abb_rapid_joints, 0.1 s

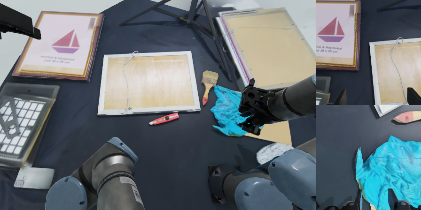R joints -67 -50 -143 -77 90 -43, 245 -309 133, 0 0 -100, 91 -41 0, 41. L joints -45 -54 -111 -85 71 41, 376 331 410, 47 0 -88, -1 -100 -1, 87. Camera 132 18 633, 33 1 -94, 1 -100 0
T_ROB_R: MoveAbsJ [-66.8,-50.2,-142.8,-77.0,90.0,-42.8], vmax, fine, tool0;
T_ROB_R: g_MoveTo 40.7;
T_ROB_L: MoveAbsJ [-45.4,-53.8,-110.8,-84.7,71.0,41.4], vmax, fine, tool0;
T_ROB_L: g_MoveTo 87.4;

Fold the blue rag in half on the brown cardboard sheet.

T_ROB_R: MoveAbsJ [-64.2,-48.4,-145.5,-76.2,90.0,-40.2], vmax, fine, tool0;
T_ROB_R: g_MoveTo 40.1;
